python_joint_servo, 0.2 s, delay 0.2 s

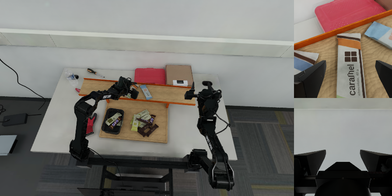R joints 1 59 30 34 -1 0, 369 -326 496, 100 3 9, -3 100 0, 80. L joints -26 125 74 6 -1 0, 489 105 211, 65 -30 -70, -42 -91 -1, 65. Camera -164 -39 1213, 51 1 -86, 7 -100 3
right.servo_j([0.018, 1.037, 0.529, 0.601, -0.015, 0.000])
right.gripper.move(0.080)
left.servo_j([-0.446, 2.188, 1.286, 0.102, -0.015, 0.005])
left.gripper.move(0.065)

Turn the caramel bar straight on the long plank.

left.servo_j([-0.444, 2.255, 1.258, 0.199, -0.006, 0.002])
left.gripper.move(0.064)
